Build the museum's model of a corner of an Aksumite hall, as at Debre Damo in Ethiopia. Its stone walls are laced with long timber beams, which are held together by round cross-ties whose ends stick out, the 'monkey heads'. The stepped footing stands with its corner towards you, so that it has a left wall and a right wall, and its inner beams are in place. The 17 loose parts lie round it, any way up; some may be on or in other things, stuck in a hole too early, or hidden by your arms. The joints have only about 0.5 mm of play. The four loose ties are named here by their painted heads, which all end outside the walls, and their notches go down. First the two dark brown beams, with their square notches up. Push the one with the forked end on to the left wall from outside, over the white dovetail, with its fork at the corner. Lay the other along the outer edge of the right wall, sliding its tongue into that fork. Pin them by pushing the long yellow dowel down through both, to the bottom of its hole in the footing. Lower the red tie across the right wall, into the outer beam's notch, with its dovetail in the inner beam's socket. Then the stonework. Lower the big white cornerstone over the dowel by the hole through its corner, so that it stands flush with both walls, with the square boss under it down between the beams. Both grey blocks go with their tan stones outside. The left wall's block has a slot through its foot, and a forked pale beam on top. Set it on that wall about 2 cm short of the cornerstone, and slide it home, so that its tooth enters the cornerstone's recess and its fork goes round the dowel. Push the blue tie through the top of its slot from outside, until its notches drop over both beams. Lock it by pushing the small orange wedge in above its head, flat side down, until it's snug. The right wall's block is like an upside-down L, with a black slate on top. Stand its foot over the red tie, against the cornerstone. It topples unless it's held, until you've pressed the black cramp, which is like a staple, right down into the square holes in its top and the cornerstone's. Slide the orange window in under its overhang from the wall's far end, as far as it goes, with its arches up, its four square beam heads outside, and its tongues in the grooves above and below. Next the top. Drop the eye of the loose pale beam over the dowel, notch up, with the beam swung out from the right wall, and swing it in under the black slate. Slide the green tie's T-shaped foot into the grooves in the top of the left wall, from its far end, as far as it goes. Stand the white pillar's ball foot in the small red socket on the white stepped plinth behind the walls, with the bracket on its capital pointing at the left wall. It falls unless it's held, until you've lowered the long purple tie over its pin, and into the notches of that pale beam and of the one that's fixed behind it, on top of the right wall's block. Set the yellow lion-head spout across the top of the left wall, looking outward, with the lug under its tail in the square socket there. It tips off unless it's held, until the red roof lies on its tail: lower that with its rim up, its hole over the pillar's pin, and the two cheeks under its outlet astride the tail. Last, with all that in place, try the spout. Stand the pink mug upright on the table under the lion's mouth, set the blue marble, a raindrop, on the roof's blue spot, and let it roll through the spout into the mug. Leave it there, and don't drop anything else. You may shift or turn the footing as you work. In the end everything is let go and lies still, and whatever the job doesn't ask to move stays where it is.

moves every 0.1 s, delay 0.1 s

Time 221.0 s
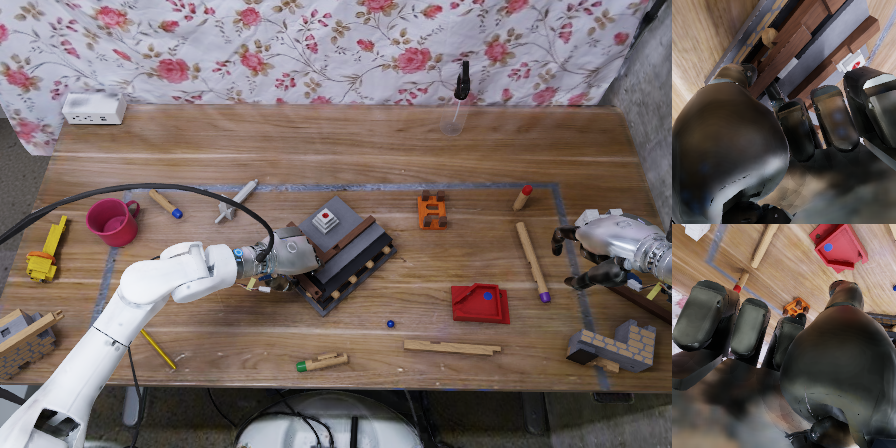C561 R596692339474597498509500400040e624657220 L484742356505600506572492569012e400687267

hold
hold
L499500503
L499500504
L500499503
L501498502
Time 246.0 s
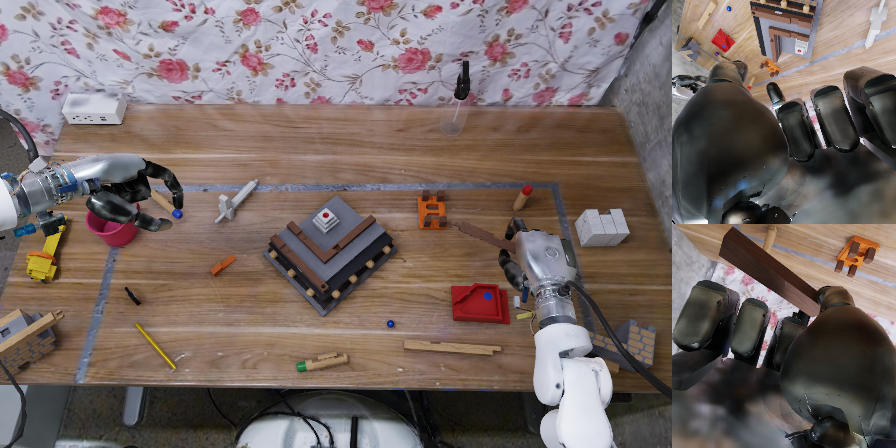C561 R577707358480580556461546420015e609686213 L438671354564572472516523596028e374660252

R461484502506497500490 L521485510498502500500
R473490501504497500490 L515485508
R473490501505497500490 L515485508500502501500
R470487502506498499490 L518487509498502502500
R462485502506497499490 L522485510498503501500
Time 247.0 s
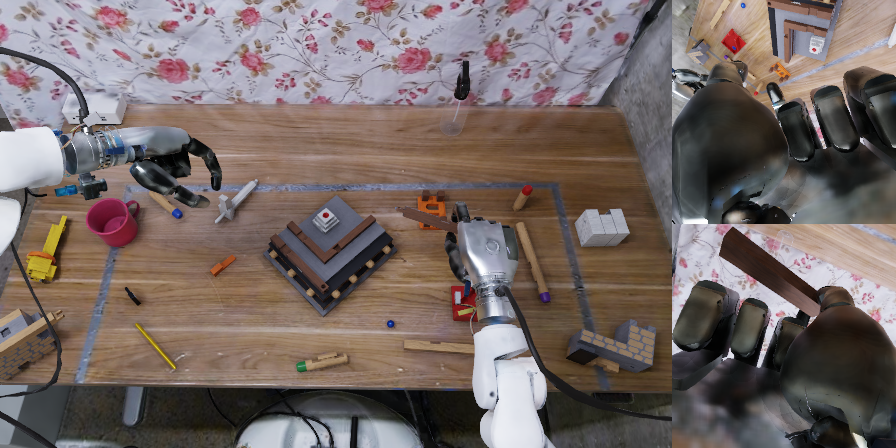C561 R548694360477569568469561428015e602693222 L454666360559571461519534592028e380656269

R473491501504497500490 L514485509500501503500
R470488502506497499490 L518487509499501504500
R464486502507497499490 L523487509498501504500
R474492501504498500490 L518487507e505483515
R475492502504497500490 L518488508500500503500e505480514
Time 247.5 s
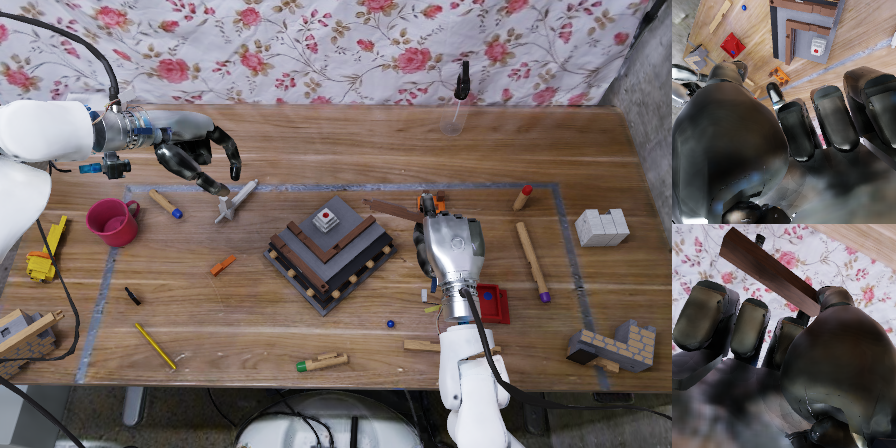C561 R535689361475564573472568432015e595698228 L463663363555572458518539590028e384651278

R471489503506497499490 L515490510499499506500
R464485502507496499490 L520487510499499506500
R474491501504497499490 L518488507500500504500
R474491501505497499490 L518489506500500504500e508481514
R470488502507497499490 L519491507499498505500e509477515
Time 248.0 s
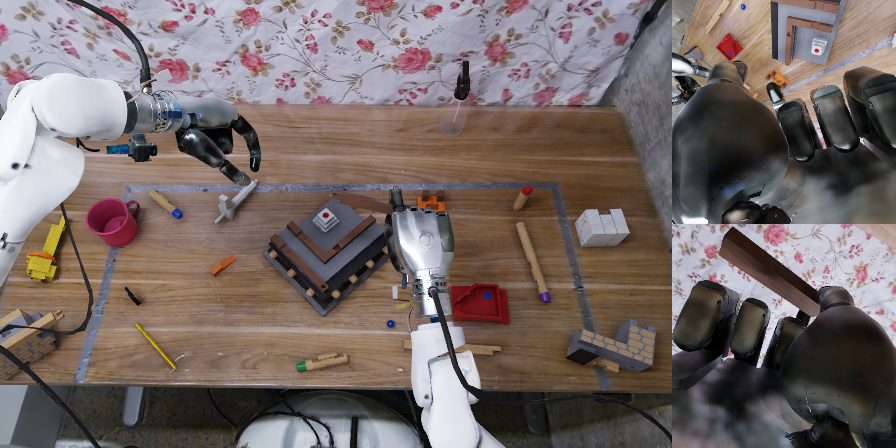C561 R523683363473557577477574437015e589702233 L469662366549575456512544589028e389645286

R463486502508496499490 L520490509500498506500
R475491502505497499490 L515488507501499504500
R475491501507496499490 L518491506500499505500
R472488502511496498490 L520494508499497507500e515475516
R470489502511495498490 L523493506500498506500e515472515
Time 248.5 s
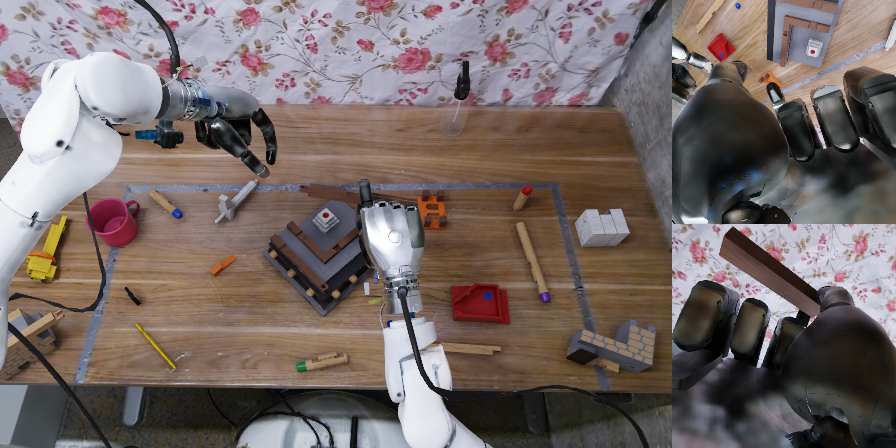C561 R508677364469546583482583447015e583704237 L477662369543578455504548588028e395638292

R482496501505497499490 L520493506501498506500
R494500500 L519495506501498505500
L520499503500498505500
L513498501501499503500e507484505
L511498501e504484502
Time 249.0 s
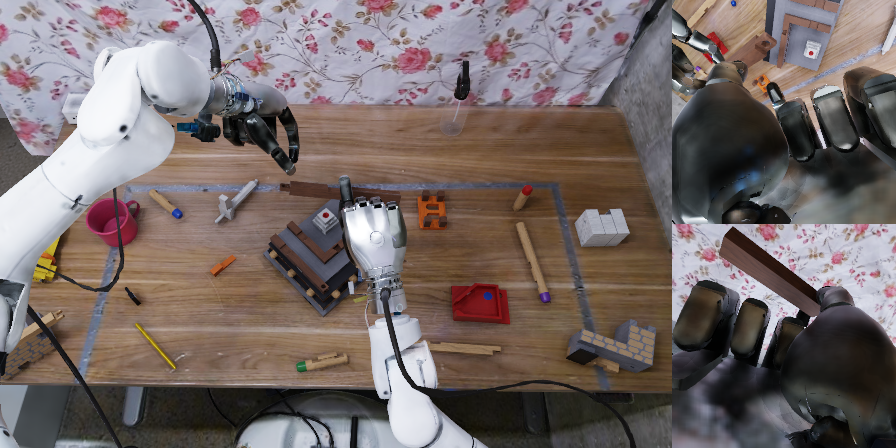C561 R504675364467543584484585451015e580705238 L486663370539581456497549587028e401631297

L506497503502499502500
L506498503501498503500
L508499501
L509499501
L508499501501500502500e505489503
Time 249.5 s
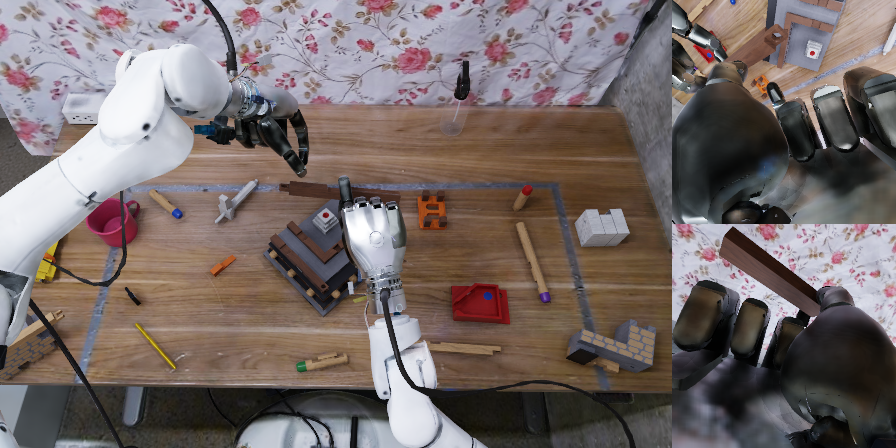C561 R504675364467543584484586451015e580705238 L488664370537582457494548588028e403627298

L508499502e505487502
L504496502
L501494502
L501496501
L501496501
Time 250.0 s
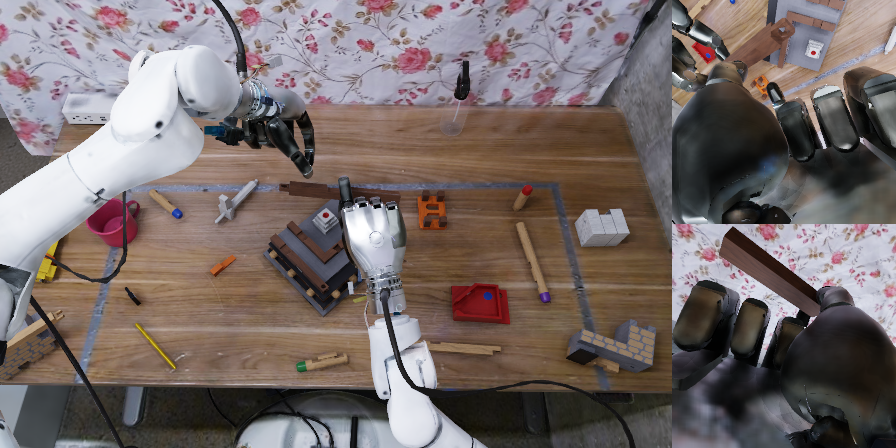C561 R504675364467543584484586451015e580705238 L490665370536583457494548588028e404625299

L501496501
L501496501
L501498501
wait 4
L503506497
L506512493500499500500
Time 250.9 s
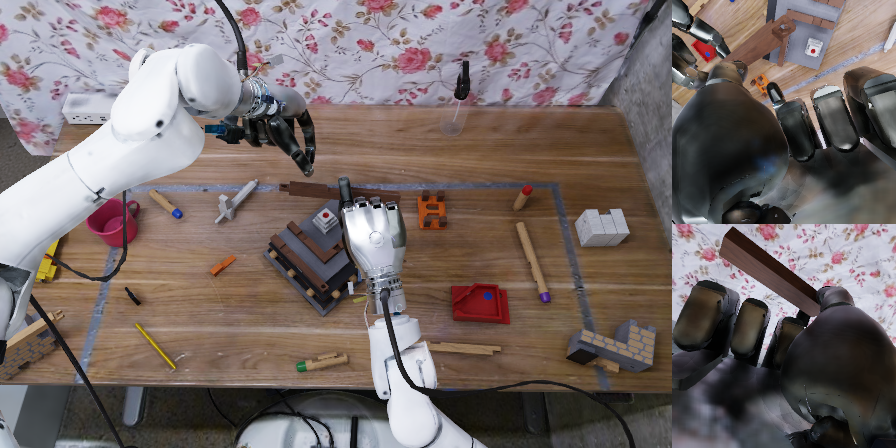C561 R504675364467543584484586451015e580705238 L491664371536584459493546588028e404625299

L505511493
L504515493
L504516494
L505517492
L503512494
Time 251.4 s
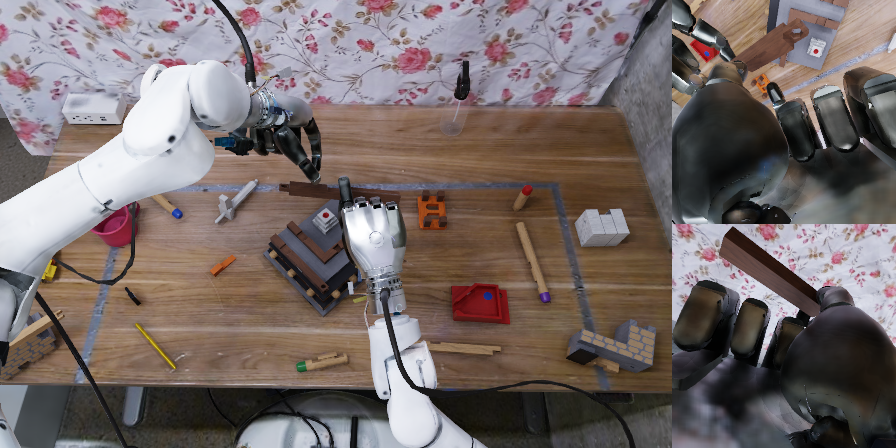C561 R504675364467543584484586451015e580705238 L493668368536584460493546589028e404626299

L502511495
L501511496
L502513495
L502513495
L503512494
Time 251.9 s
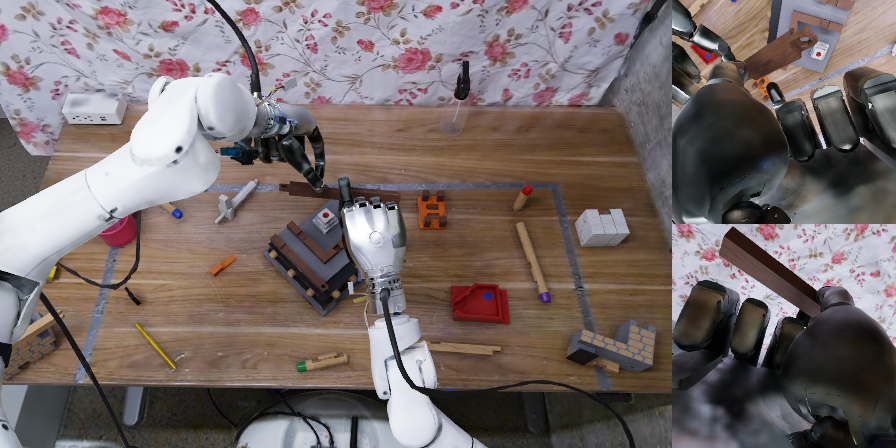C561 R504675364467543584484586451015e580705238 L494670367536584460493546589028e404628299

L501510495
L500507497
L499506498
L500506498
L500506498
L500505498
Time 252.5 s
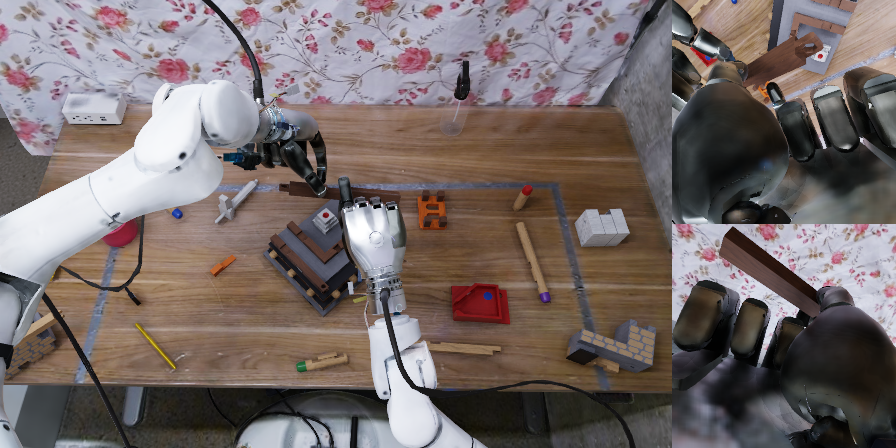C561 R504675364467543584484586451015e580705238 L495672366536584459493546588028e404629299

L499504499
L499502499
hold
hold
hold
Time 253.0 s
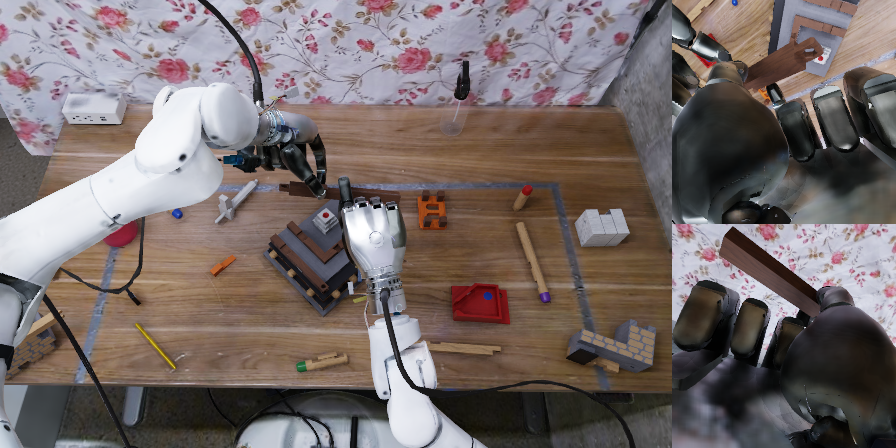C561 R504675364467543584484586451015e580705238 L495673366536583459493547588028e404629299

hold
L500500500499500500472
L500501500499500500472
L501500501500500500490
L501500501500500500490
L501500500500500500490
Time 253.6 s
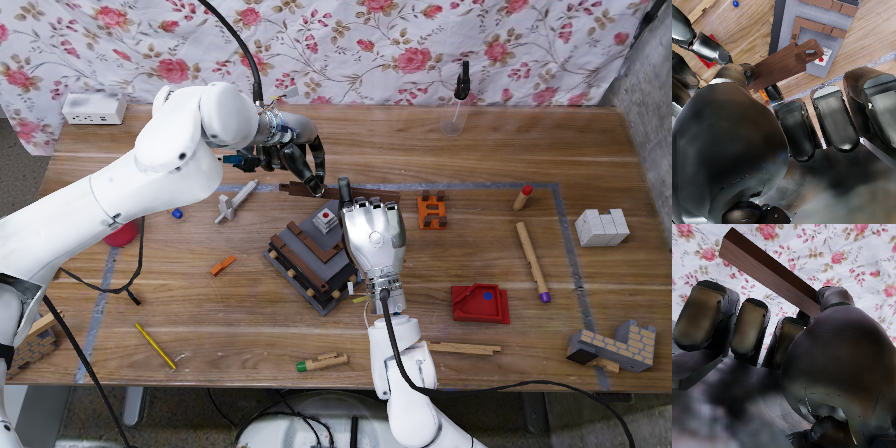C561 R504675364467543584484586451015e580705238 L495673366537583458493548588013e404629299

hold
hold
hold
R500500500500500500519
R500500500500500500519
R500500500500500500513
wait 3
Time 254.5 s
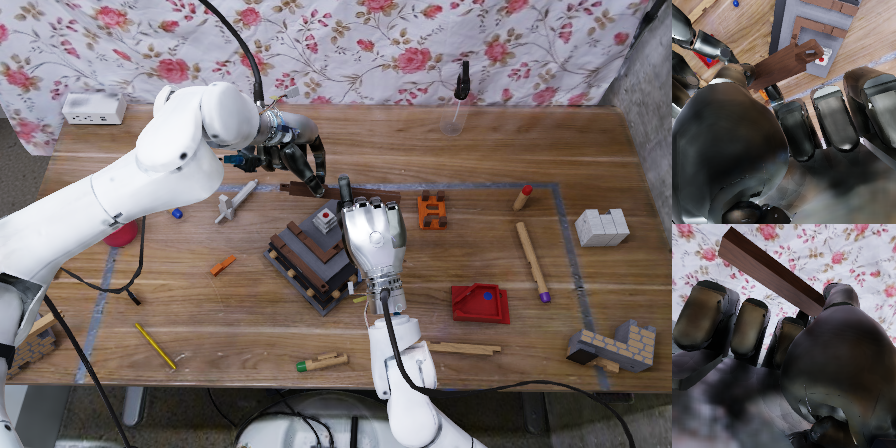C561 R504675364467543584484586451028e581705238 L495673366536583458493548588013e404629299

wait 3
R502498496
R503496492
R504493489
R505493490
R505494492
R504495493
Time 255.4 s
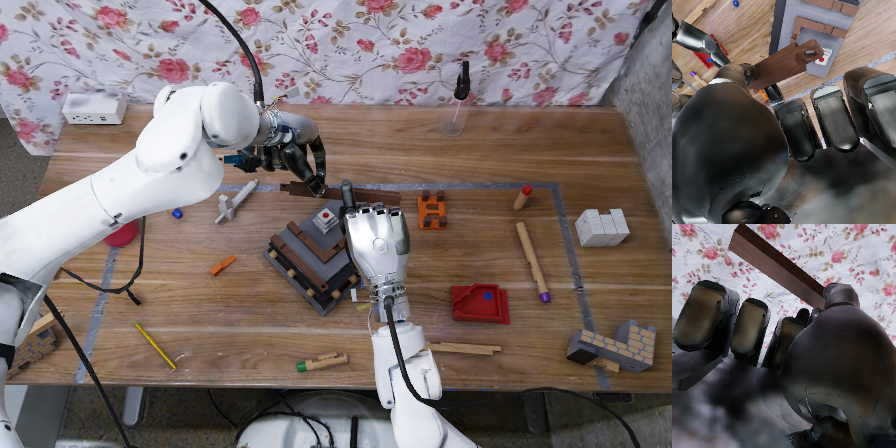C561 R505674360467543584485585450028e582705236 L495673366536583458493548588013e404629299

R503495493
R503496493
R504496494
R503497496
R502497498
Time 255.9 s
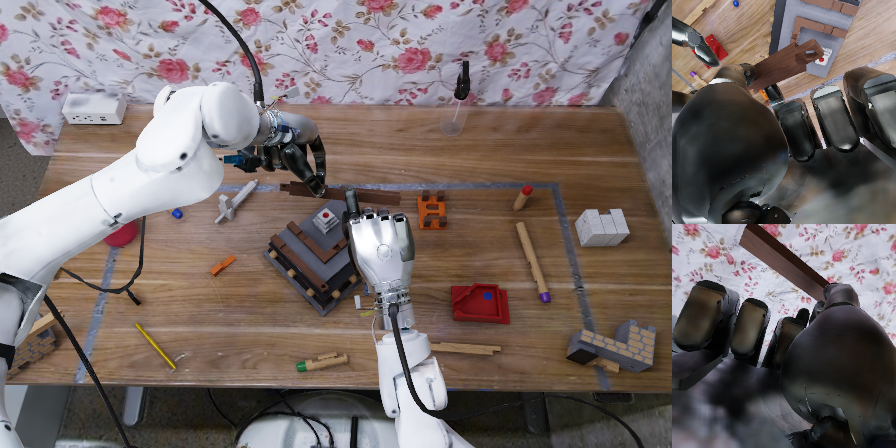C561 R506672357467543584484585450028e585704234 L495673366536583458493548588013e403630298

R501498499
R501498500
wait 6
R512500494497500498500 L487495494506500498490
R524500487494500497500 L474489488511499496490
R524498487494500497500 L470491487510499496490
R525501490490501496500 L468494488512498495490
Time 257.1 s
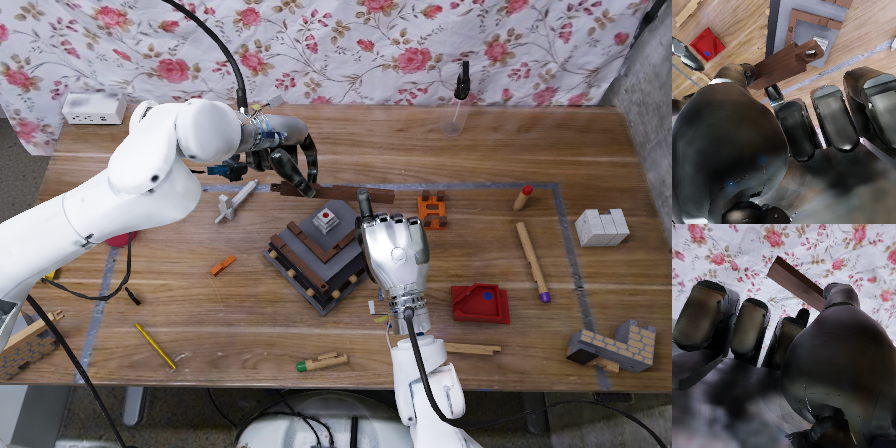C561 R513672354469549581487583445028e592700231 L489669363540586468495537593013e394632291

R530505491485501494500 L468494488516499493490
R535503492483501494500 L465496487517498493490
R536502493484501495500 L464500487516498493490
R522498496492501497500 L475505491509498496490
R523499497491501497500 L476510492509498497490
